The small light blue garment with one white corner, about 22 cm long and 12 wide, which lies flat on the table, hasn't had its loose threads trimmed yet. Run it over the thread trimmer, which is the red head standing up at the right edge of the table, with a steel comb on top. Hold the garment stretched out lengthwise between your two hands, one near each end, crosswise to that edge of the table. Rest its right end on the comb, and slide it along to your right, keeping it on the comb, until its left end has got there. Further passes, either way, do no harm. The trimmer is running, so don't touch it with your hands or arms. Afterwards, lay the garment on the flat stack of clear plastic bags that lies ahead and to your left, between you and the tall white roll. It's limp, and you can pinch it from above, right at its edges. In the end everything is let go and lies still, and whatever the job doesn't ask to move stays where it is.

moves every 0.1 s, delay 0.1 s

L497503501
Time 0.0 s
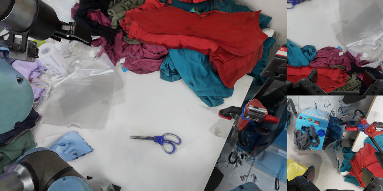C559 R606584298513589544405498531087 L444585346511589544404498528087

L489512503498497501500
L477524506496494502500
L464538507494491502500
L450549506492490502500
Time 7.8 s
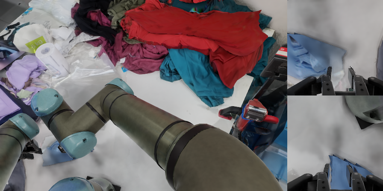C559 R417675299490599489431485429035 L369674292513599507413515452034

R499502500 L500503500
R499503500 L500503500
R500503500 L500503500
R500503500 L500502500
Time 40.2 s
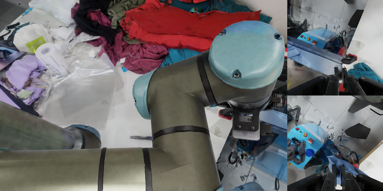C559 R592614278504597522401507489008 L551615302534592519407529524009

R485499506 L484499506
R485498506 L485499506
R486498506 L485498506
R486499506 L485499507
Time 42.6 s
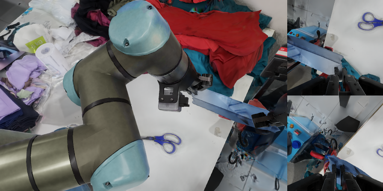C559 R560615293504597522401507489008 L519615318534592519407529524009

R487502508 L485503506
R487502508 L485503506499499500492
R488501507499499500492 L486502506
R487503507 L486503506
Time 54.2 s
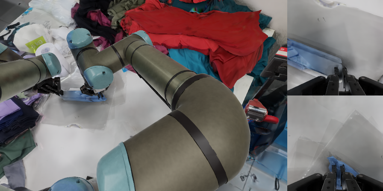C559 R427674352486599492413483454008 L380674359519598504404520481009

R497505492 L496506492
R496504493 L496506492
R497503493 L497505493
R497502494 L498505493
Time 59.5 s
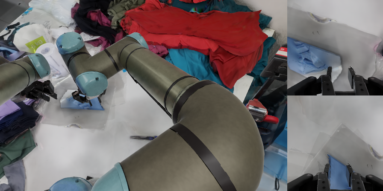C559 R426666343486599491413483454036 L375666351519598503404520481037

R505456501500500500535 L494456500500500500535
R504465501500500501525 L495466500500500500522
R502483501501500501518 L497484500500500500517
R501492501501500501508 L498493499500500500505
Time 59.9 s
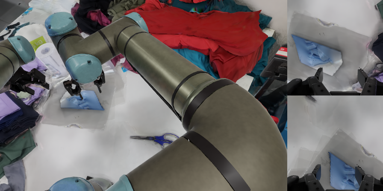C559 R427651343486599491413483454071 L373651351519598503404520481072

hold
hold
hold
hold
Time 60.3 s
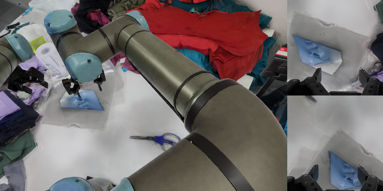C559 R427649343485599492413483454075 L373650351519598503404520481074

hold
hold
hold
hold
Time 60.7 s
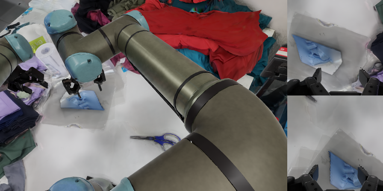C559 R427649343485599492413483454075 L373650351519598503404520481074

hold
hold
hold
hold
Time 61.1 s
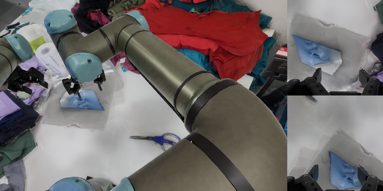C559 R427649343485599492413483454075 L373650351519598503404520481074

hold
hold
hold
hold
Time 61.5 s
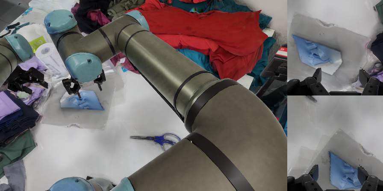C559 R427649343485599492413483454075 L373650351519598503404520481074

done
